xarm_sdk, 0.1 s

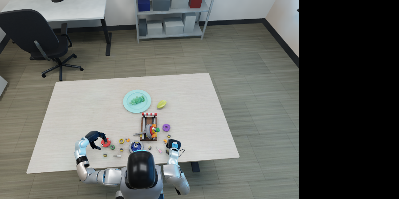R 200 -180 42, -2 58 -82, 99 -9 -9, 33, tips -55 61 113, -52 101 120, -62 49 36. L 240 262 147, -34 -47 -81, 82 -57 -1, 46, tips 4 54 125, 5 109 132, 42 42 54. Camera -154 -32 1215, 56 -3 -83, -7 -100 -1
right.set_servo_cartesian([199.5, -180.4, 42.3, -173.9, -34.7, 81.4])
right.set_gripper_position(281)
right.move_thumb(-55.2, 61.3, 112.7)
right.move_index(-51.8, 100.9, 119.9)
right.move_middle(-62.0, 48.8, 35.9)
left.set_servo_cartesian([240.0, 261.6, 147.1, -179.2, 35.8, 55.8])
left.set_gripper_position(411)
left.move_thumb(4.1, 53.6, 124.7)
left.move_index(4.5, 108.9, 131.7)
left.move_middle(41.8, 41.8, 54.1)

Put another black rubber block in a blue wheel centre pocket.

right.set_servo_cartesian([197.5, -179.5, 42.2, -173.7, -34.4, 81.7])
right.set_gripper_position(329)
right.move_thumb(-55.1, 61.7, 112.7)
right.move_index(-51.5, 100.1, 119.8)
left.set_servo_cartesian([239.9, 261.5, 146.9, -179.1, 35.8, 55.8])
left.set_gripper_position(459)
left.move_thumb(4.0, 53.9, 124.7)
left.move_index(4.4, 108.5, 131.7)
